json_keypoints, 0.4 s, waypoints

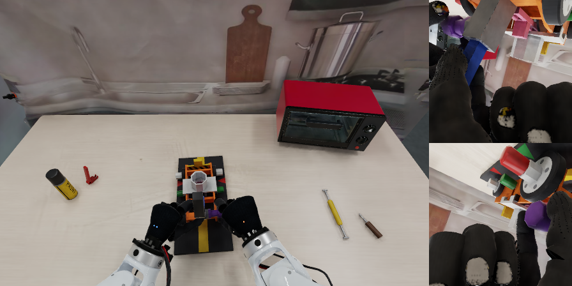R 394 -26 93, 30 54 -78, -91 -9 -41, 22, tips -4 -136 192, 3 -171 186, -4 -127 90, 6 -125 86, 10 -127 69. L 369 27 137, 27 -85 -46, 92 8 38, 9, tips -14 149 186, -14 161 176, -11 134 94, -1 132 79, 10 126 67. Camera 93 -15 699, 68 1 -73, 0 -100 -2
{"right": {"points": [357.7, -91.0, 187.2, 412.7, -23.9, 101.7, 374.4, -27.7, 84.5], "thumb": [-3.6, -136.3, 192.3], "index": [3.0, -170.8, 186.3], "middle": [-3.7, -127.0, 90.3], "ring": [6.4, -125.2, 85.7], "little": [10.2, -126.8, 69.3]}, "left": {"points": [337.5, 128.9, 192.2, 383.0, 28.6, 142.3, 355.9, 26.2, 131.1], "thumb": [-14.2, 148.9, 185.9], "index": [-14.3, 160.5, 175.9], "middle": [-11.0, 133.8, 94.4], "ring": [-1.4, 131.8, 79.4], "little": [9.8, 125.8, 67.1]}}

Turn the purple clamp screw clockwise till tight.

{"right": {"points": [385.4, -87.0, 197.3, 402.9, -23.9, 96.2, 383.2, -26.0, 93.5], "thumb": [-3.7, -136.1, 192.4], "index": [3.5, -169.9, 185.7], "middle": [-3.8, -127.0, 90.2], "little": [10.3, -126.7, 69.4]}, "left": {"points": [337.6, 129.0, 192.1, 378.7, 28.3, 140.3, 360.3, 26.7, 132.7], "thumb": [-14.9, 149.6, 185.7], "index": [-14.5, 160.9, 176.1], "middle": [-10.9, 133.8, 94.4]}}
